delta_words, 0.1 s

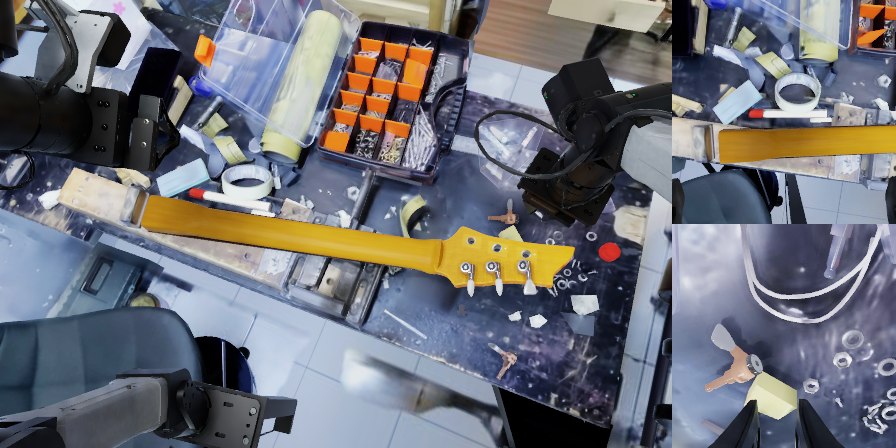R 229 654 256, -8 100 2, 82 8 -57, 20. L -262 408 267, 11 89 43, 97 -1 -23, 98. Camera 721, -9 93 35, 100 10 0

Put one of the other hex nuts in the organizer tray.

R right 29 up 4 near 34 tipnear 5 cw 2 tipleft 3 open 1
